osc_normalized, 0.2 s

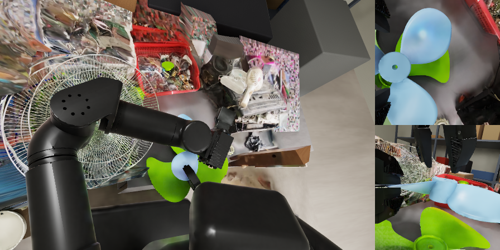R 230 -96 158, 91 38 -17, -8 -25 -97, 4. L 314 -129 185, 27 -15 -95, -45 -89 1, 82. Camera 146 196 923, 29 -36 -88, -11 -93 35

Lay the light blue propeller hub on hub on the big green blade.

[0.000, 0.000, 0.000, 0.000, 0.000, 0.000, 1.00, -0.008, -0.038, -0.050, 0.001, -0.001, -0.002, -1.00]
